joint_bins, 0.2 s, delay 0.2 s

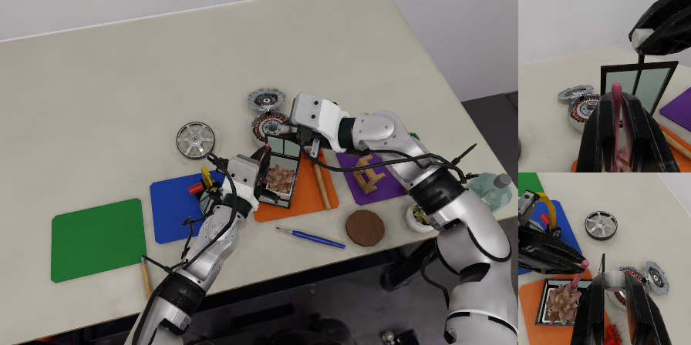R joints -66 -46 44 25 35 18 43, 429 -65 181, 53 71 -46, 85 -41 34, 17. L joints -42 23 -44 18 -42 -4 3, 416 -24 140, 80 -60 0, -60 -80 0, 7. Camera 68 60 712, 47 -10 -88, -20 -98 0

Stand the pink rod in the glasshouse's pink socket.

128 128 128 128 128 128 128 47 129 126 127 132 129 125 127 0
